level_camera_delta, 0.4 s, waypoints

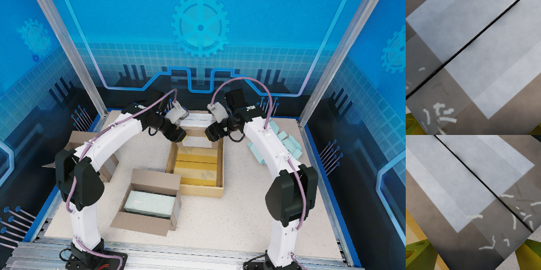R 54 597 534, -42 78 46, 74 1 67, 65. L -104 619 549, 42 81 42, 67 3 -74, 65. Camera 818, 0 76 65, 100 0 0

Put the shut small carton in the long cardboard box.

R478539494506493506498 L527523482505509487496
